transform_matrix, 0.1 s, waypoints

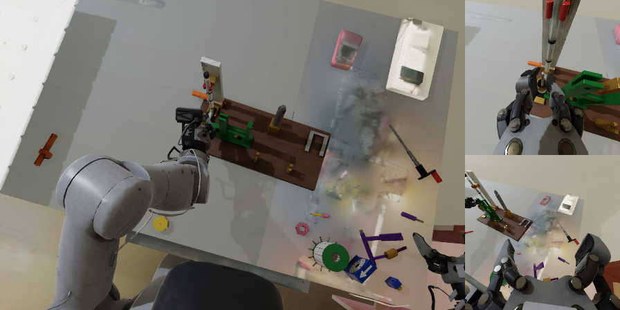R 353 -448 320, 89 37 -26, 38 -92 2, 121. L 520 170 145, 90 15 -40, 18 -98 3, 13. Camera 242 4 1031, 21 6 -98, 26 -97 0
right matrix: 0.234 0.384 0.893 0.353 0.119 -0.923 0.366 -0.448 0.965 0.021 -0.262 0.320; gripper: 0.121
left matrix: 0.390 0.181 0.903 0.520 0.098 -0.983 0.155 0.170 0.916 0.029 -0.401 0.145; gripper: 0.013

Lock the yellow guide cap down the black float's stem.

left matrix: 0.390 0.181 0.903 0.501 0.100 -0.983 0.154 0.165 0.915 0.030 -0.401 0.155; gripper: 0.014
